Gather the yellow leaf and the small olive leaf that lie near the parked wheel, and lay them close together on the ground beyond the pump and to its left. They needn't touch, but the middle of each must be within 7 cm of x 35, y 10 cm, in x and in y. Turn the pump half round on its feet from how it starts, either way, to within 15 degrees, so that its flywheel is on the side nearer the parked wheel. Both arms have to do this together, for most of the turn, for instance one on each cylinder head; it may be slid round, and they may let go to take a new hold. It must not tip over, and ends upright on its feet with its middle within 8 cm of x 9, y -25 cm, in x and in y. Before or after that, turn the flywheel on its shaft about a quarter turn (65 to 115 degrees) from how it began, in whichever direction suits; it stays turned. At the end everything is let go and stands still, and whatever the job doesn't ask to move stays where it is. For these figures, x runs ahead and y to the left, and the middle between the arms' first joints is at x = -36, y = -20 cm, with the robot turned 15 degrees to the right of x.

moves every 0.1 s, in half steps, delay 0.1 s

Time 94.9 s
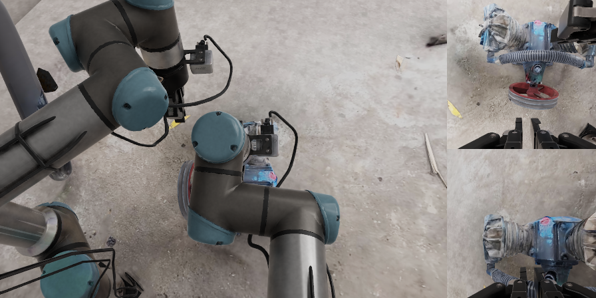C557 R510672356515586548501549413013 L478656372506600500501500400013

R400516381548498504500
R424514400540498506500
R445512425528498505500
R466508451519500504500
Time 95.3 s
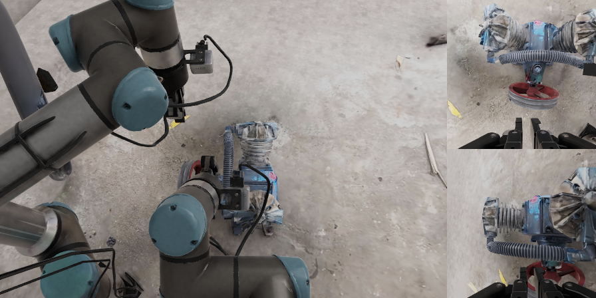C557 R497674342513574566501566425013 L478656372506600500501500400013

R481504472510500502500
R490502486
R495500494
hold
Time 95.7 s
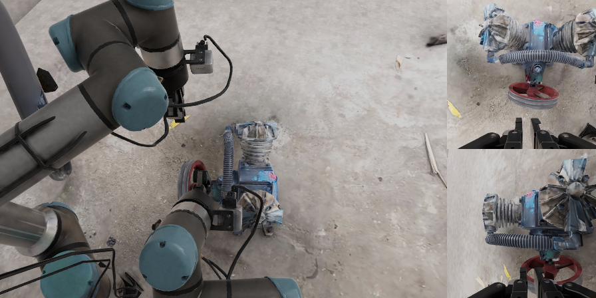C557 R494675337512570570500570429013 L478656372506600500501500400013

hold
L514502508502500504500
L552510527504500508500
L610526555506498512500
L676548580511498515500
